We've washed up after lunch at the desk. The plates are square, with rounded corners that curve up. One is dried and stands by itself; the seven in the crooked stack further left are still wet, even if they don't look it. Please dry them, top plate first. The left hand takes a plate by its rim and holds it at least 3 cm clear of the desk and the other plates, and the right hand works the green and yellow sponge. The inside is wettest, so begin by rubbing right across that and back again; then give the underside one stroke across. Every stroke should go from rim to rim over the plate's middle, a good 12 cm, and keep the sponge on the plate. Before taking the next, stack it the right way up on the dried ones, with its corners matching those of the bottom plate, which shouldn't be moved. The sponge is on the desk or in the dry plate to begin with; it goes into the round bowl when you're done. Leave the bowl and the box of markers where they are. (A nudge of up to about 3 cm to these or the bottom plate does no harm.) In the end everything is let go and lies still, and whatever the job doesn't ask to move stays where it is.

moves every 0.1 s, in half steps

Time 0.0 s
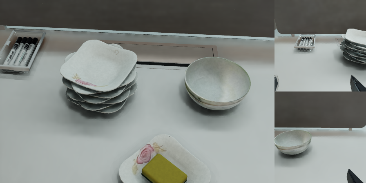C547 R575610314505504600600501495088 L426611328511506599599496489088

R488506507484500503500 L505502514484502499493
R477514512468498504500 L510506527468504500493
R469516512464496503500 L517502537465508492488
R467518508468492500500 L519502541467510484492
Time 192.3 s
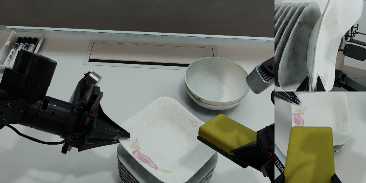C547 R539589307446577535573522564047 L499613327590544498544410500009

R511502485486494499490 L507494487503508490492
R507502487492494501490 L507492487503508492492
R501502490496494500490 L507488489501508492492
R497500490 L507486491501506492492
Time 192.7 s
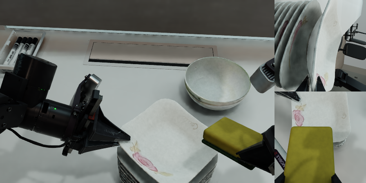C547 R540589306447579531573523565047 L499614326590543498543410499009

R497500492 L507486491502506494492
R499500492 L505486492502506494492
R499502492 L505486492500506494492
R498500494 L504488494500506494492
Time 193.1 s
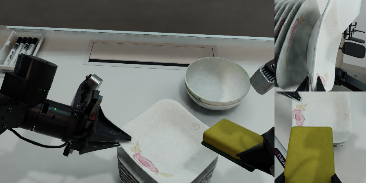C547 R540589306446579530572524565047 L499613325591542496542409499009

L504490498
L502494500
hold
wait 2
L500516500
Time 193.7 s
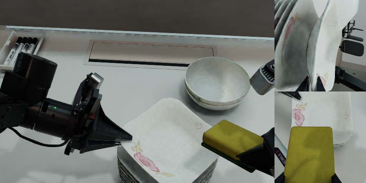C547 R540589305446579530572525565047 L500612325591540495540408498009

L500530500502502500492
L500538500
L500534500
L500522500
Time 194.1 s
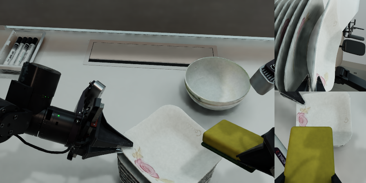C547 R540589305446579530572524565047 L500618325591540494540408497009

L498516500
L498510500
L498508498
L498506498500498500514
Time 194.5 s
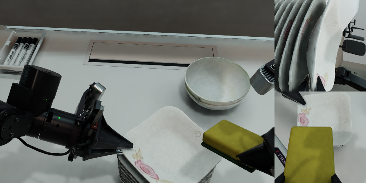C547 R540589305446579530572524565047 L500619325592540495540408496010

L498506498498498500510
L498506500498498502507
L496510500496496504500
L496510500496496504500
